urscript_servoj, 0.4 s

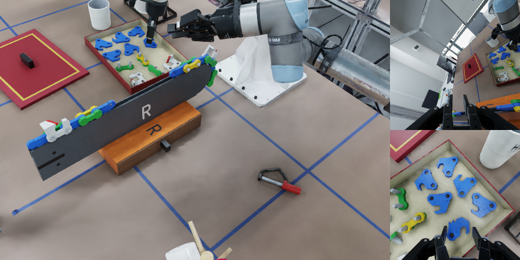R joints 7 -104 125 -74 87 129, 208 -390 34, 13 -12 -98, -69 -72 0, 62. L joints -19 -116 -113 -149 -71 37, 409 -4 352, 58 -74 -34, -60 -11 -79, 28. Camera 936 621 904, -47 -46 -75, -75 66 7
servoj([0.1210, -1.8111, 2.1743, -1.2858, 1.5116, 2.2501]) # right
rq_move(76) # right
servoj([-0.3378, -2.0262, -1.9801, -2.5974, -1.2443, 0.6376]) # left
rq_move(174) # left

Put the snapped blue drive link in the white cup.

servoj([0.1253, -1.7952, 2.1325, -1.2587, 1.5144, 2.2479]) # right
servoj([-0.4446, -2.0531, -2.0313, -2.4219, -1.4899, 0.2000]) # left
rq_move(167) # left
